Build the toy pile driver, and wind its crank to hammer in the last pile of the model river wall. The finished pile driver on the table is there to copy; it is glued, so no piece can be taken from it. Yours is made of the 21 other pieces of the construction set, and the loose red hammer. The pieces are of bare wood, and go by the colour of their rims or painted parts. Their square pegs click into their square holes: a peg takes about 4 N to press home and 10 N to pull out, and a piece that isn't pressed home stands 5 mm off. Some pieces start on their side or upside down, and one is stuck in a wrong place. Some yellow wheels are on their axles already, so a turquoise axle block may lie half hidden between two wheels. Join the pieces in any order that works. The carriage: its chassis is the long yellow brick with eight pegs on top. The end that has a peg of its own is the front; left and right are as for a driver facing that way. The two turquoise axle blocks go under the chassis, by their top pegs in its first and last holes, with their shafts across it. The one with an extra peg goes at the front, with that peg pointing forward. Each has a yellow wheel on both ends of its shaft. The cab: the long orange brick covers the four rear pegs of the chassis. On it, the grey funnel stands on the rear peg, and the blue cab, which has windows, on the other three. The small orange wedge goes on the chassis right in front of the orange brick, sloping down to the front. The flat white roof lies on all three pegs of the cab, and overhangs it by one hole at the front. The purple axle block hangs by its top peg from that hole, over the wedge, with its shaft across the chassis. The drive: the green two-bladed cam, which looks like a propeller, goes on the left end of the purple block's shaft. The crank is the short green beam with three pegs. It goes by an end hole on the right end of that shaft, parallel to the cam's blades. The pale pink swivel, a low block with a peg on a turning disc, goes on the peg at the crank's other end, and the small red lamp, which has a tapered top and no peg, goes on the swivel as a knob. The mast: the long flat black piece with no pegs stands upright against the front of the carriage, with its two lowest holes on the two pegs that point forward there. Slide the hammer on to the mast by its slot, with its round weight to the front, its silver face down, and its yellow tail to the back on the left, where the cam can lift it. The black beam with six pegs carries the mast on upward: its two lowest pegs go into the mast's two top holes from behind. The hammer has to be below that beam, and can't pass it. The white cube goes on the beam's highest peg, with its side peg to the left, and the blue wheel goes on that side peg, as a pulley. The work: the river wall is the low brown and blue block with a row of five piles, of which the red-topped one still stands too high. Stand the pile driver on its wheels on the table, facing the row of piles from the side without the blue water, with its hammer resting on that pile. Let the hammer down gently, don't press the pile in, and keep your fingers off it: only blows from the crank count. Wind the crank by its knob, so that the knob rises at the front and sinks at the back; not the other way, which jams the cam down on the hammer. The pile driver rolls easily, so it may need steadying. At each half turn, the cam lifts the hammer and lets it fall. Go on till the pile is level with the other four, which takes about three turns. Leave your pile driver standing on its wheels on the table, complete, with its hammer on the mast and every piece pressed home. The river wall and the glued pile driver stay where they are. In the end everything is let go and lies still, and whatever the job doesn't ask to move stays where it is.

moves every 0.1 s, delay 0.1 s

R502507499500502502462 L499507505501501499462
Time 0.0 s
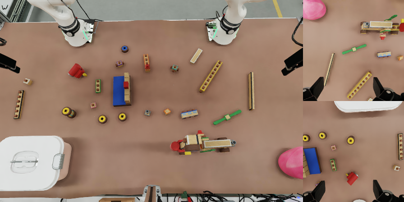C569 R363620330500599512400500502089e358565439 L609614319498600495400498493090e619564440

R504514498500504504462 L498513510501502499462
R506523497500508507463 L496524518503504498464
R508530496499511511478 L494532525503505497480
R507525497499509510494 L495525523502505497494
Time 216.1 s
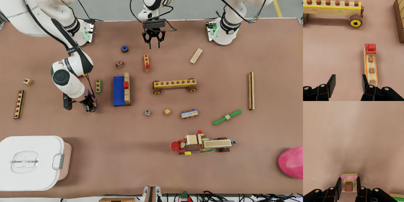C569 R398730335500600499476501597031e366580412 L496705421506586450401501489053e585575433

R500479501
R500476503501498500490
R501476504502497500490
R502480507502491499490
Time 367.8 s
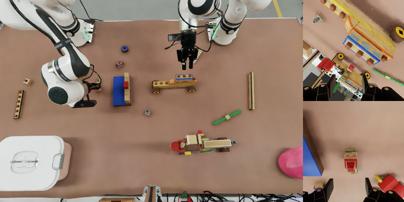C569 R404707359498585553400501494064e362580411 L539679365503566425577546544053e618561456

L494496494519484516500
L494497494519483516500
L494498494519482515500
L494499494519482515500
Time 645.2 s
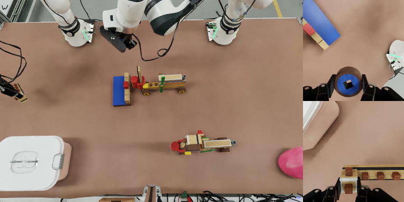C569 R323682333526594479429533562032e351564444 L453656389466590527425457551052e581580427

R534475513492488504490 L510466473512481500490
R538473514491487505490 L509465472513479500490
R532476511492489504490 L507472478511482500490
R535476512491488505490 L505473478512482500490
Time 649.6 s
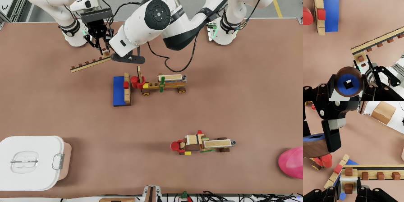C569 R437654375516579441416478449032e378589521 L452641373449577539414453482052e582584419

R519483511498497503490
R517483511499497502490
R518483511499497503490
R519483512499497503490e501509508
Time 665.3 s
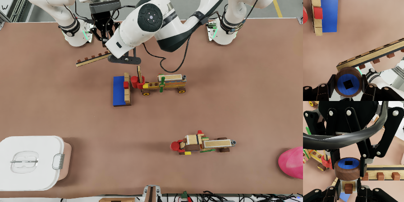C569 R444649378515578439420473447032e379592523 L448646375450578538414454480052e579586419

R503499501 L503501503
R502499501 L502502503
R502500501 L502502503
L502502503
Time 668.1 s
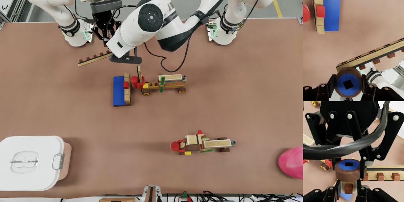C569 R446649379516579440420475446032e378592523 L449646376451578539413455480052e580585419

R496500497 L499498497
R496501497 L499498497
R496501497 L499498497
R496501497 L499499497
R496501497 L499499498
R496502498 L499499498
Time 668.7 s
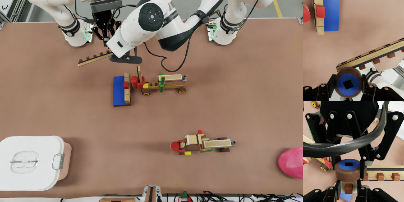C569 R446648379516578440420475446032e378592523 L449646376450578539413454480052e580585419

R496502498 L498500498
R496503498 L499500499
R496503499
R496503499
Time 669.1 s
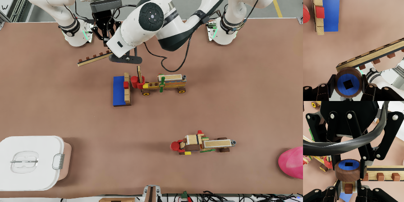C569 R446648379516578439420474446032e378592523 L449646375450578538413454480052e580585419

R496503500
R496503500
R496503500
R496503500
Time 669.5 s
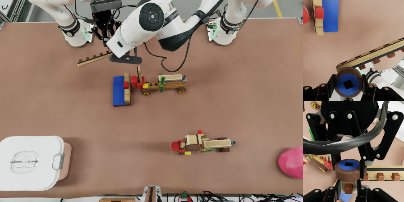C569 R446648379516577439420474446032e378592523 L449646375450578538414453481052e580585419

R497503500
R497502500
R497502500
R497502500
R497501500
R497501500
R497501500
R497501500 L501499500500500500533
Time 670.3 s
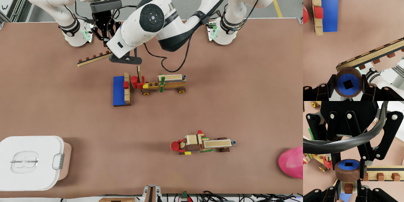C569 R446649379516577439420474446032e378592523 L448646375449577538414453481052e580585419

R497501500 L501499500500500500533
R497501500 L501499500500500500533
L500497501500500500523
R502500503 L498493501500500501511
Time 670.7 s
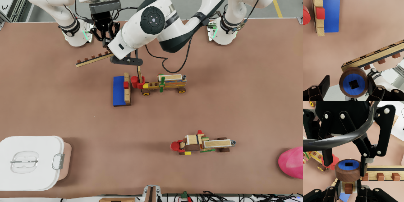C569 R444649378515578439420473447032e379592523 L450648375450577539414454481079e581585419

R506498505 L496491503
R507498505 L495491503
R507498505 L495492503
R507499505 L496493503
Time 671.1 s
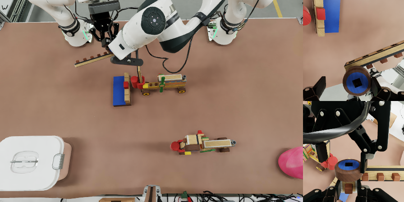C569 R443649377515577438420473447032e379592523 L449647375450577539414453481085e581585419

R506500505 L497496502
R505501503 L498498501
R503502502
R501502501
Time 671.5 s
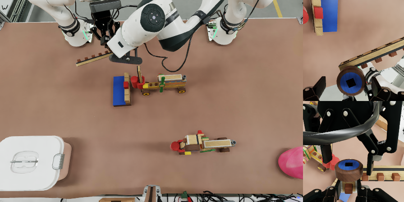C569 R445648378515577438420473446032e378592523 L449646375449577539414452482085e581585419

R501502500
hold
hold
hold
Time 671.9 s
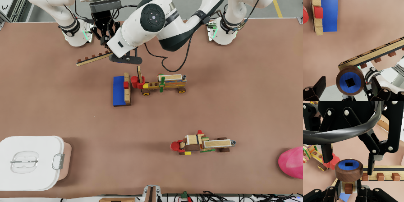C569 R445649379515577439420473446032e378592523 L449646376449577539414453482085e581585419

L506496497
L513492495
L524485491
L534479489
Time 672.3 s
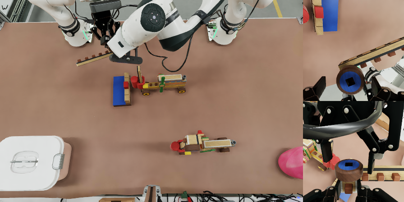C569 R445649379515577439420473446032e378592523 L450645375449577539414453481085e581584419

L536478489498499499500
L535482491497500499500
R492501499 L529490496492499498506
R483501499 L524497500488499497506
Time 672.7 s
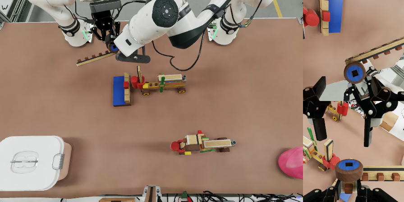C569 R445649379515577439420473446032e378592523 L457638371449577538414453479085e585581421

R471501499 L522504502483499496505
R460501499 L522510501479498495500
R461500500501498498490 L523513501477498494500
R466499501502497494490 L524515501477497493500
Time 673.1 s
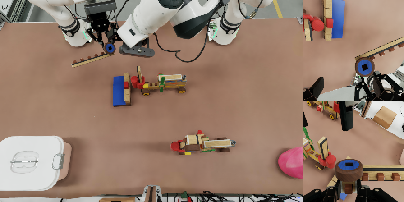C569 R437649377515579440419476447032e376591523 L461636371450583525413453484090e589575428

R475494495504497489490 L524517501476496492500
R481490487505496485490 L524518501476496492500
R490488478507496483490 L524519503476496492500
R498489471509495482490 L524520504476496492500
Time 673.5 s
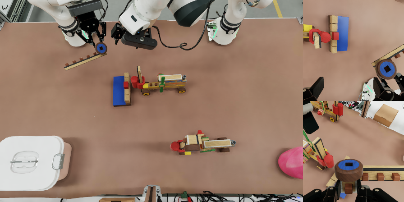C569 R431646375525579443417487446032e372588522 L464640372454589508411455490090e592571435

R508491467510495481490 L524521504475496492500
R516490465511495481490 L524521505474496492500
R523490465511495482490 L524522506473497492500
R526489466511495483490 L523522507473497491500
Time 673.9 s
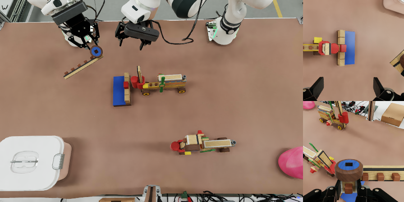C569 R431641367541577452418509444032e368578510 L467646373462591485408461495090e595568441

R530490468511495483490 L522522508473497491500
R532490471512495483490 L521521508473497492500
R535490475512495483490 L519520508473498492500
R536491477512494483490 L518519508474498492500
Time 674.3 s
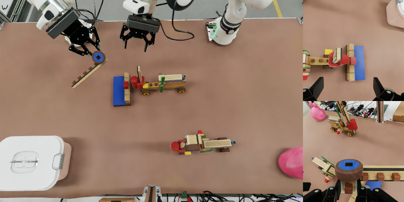C569 R438637356557573462423532445032e366567492 L473654374474586456404471499090e596566446

R539492479513494482490 L517518508474498491500
R541493481513494482490 L517518507474498490500
R544495483514494482490 L514517506474498490500
R546497485515494482490 L510519505475498490500
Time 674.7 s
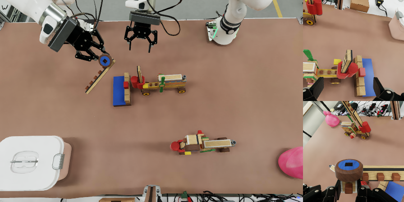C569 R447633352570566473432551448032e365563480 L477659376484575436402478500090e595566447

R549499489516493482490 L506521503476497490500
R550501492516492482490 L503523502476497490500
R551503496517492481490 L501523499476497489500
R552505499517492481490 L498522498477498489500
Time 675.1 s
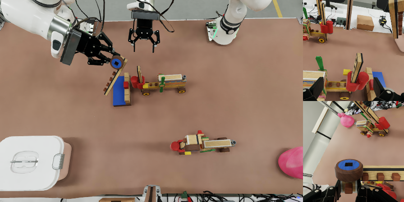C569 R462631349584553489448573456032e366562464 L483664377497555417401489497090e588569448

R551508504518491481490 L494518495479498490500
R551510508518491482490 L491515492481499491500
R548512513519490482490 L489512489485500493500
R546513516519490483490 L489510487488500494500
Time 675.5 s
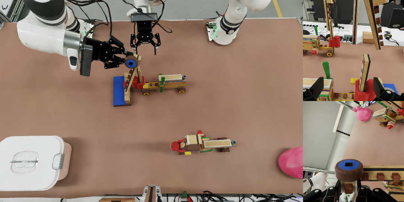C569 R475631352593535505468589468032e367563450 L485668375506537407400497493090e580573447

R542515519519489483490 L490510482492501496500
R538516521518489483490 L490509479495502497500
R530516520518489484490 L490508483497503498500
R523516520517489485490 L491506489498504498500
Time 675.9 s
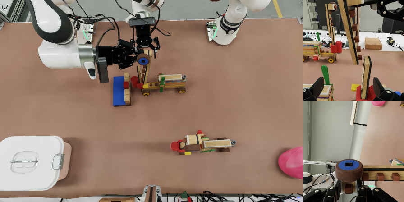C569 R485633358597516520487598484032e369566437 L485669370509532406400499490090e575577445

R512514515514490488490 L490505496499504499500
R504511511512492490490 L489505499499505499500
R494508505508495494490 L489505499499505499500
R488505502505497496490 L490506499499505499500
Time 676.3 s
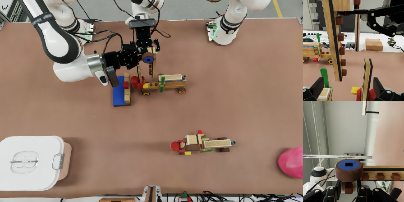C569 R487636361596503529499600495032e369570429 L485669369509531405400499490090e575577445

R485504502503498498490 L492507500500504499500
R487505505 L495506500
R489507507 L497504500
R490510510
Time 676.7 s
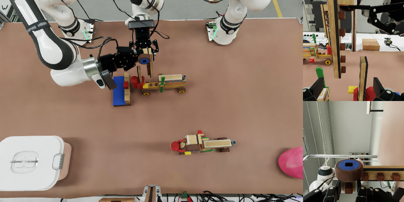C569 R483634359596498529503600498032e368571426 L482671369506531405400500494090e574578444

R490511511500498502490
R488512512500498503490
R487512513500498503490
R489512514500498503490
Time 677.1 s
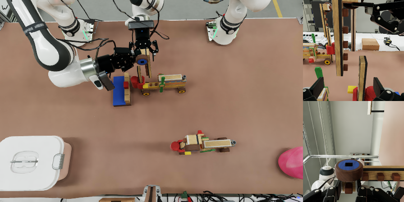C569 R481634357596497529504600499032e368571426 L482671369506531405400500494090e574578444

R492512516500497503490
R494512516499497504490
R496511517499497504490
R496511517499497504490
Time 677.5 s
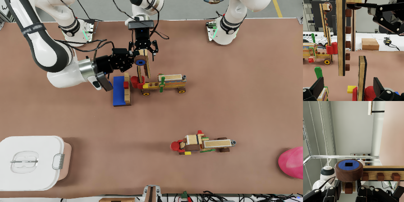C569 R480634357596496529504600499032e367571426 L482671369505531405400500494090e574578444

R496511517499497504490
R496510515499498503490
R497507511
R499503506
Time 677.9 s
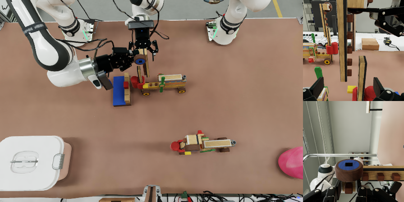C569 R479636360595498530502600499032e367570427 L482671369505531405400500494090e574578444

R500501502
hold
R501500498
R501501498
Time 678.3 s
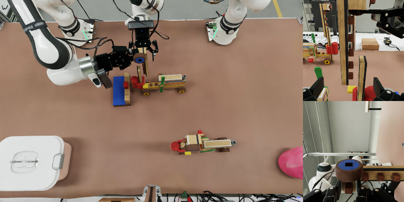C569 R478637361595499531501600498032e367570428 L482671369506531405400500494090e574578444

R501501498
R501501498
R501501498
R501501498
R501501498
R501501498
R502501498 L501501495
R502501499 L501502491
R502501499 L502504486
R502501498 L501506483
R501501498 L499508481
R501501498 L498509480
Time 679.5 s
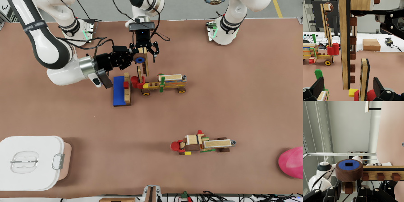C569 R478637362595499531501600498032e367570428 L483671366506531405400500493090e574578443

R501500498 L497511480
R501500498 L496511480
R501500498 L495511480
L495511482
